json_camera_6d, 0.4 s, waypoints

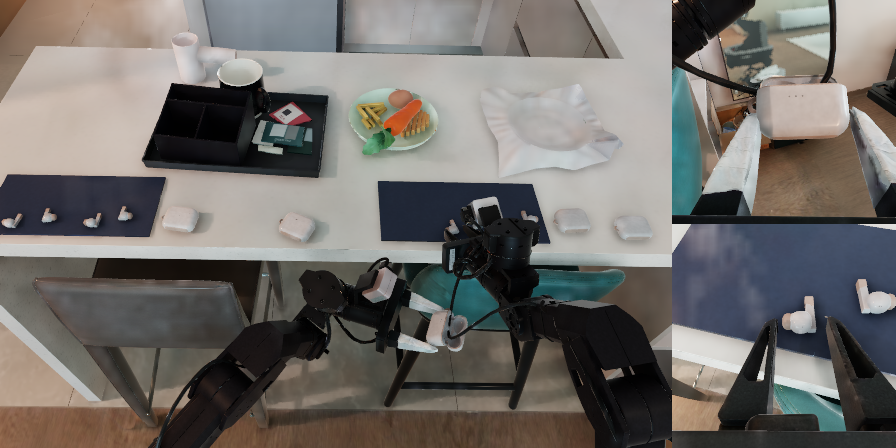R 217 16 909, -24 -44 86, 97 -19 17, 34. L 156 163 795, 93 23 -27, -35 75 -57, 59. Camera 751, 2 -61 -79
{"right": {"position": [0.217, 0.016, 0.909], "rotation": [-0.089, -0.876, -0.475, 0.967, -0.190, 0.169], "gripper": 0.034}, "left": {"position": [0.156, 0.163, 0.795], "rotation": [-0.070, -0.623, -0.779, -0.353, 0.746, -0.565], "gripper": 0.059}}

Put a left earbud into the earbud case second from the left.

{"right": {"position": [0.213, 0.018, 0.927], "rotation": [-0.089, -0.878, -0.471, 0.967, -0.189, 0.169], "gripper": 0.031}, "left": {"position": [0.156, 0.163, 0.795], "rotation": [-0.071, -0.622, -0.779, -0.353, 0.747, -0.564], "gripper": 0.019}}
